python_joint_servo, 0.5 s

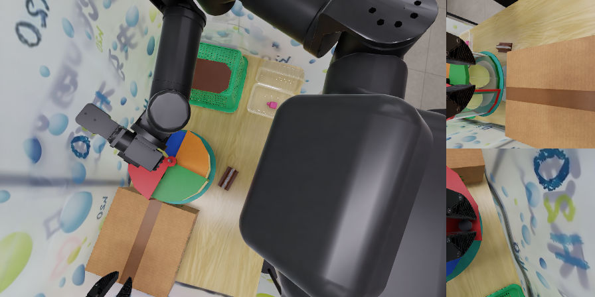R joints -82 -29 101 -120 -140 -25 -89, 422 -33 313, 38 -11 -92, -33 -94 -2, 16. L joints -66 90 -71 -116 -146 -12 74, 335 296 380, -11 -56 -82, 99 -11 -6, 27. Camera 156 19 973, 4 -15 -99, -97 -25 0
right.servo_j([-1.439, -0.511, 1.771, -2.101, -2.440, -0.443, -1.553])
right.gripper.move(0.016)
left.servo_j([-1.153, 1.574, -1.242, -2.018, -2.547, -0.216, 1.292])
left.gripper.move(0.027)

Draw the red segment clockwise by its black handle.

right.servo_j([-1.649, -0.374, 2.034, -2.186, -2.648, -1.107, -1.571])
right.gripper.move(0.011)
left.gripper.move(0.028)
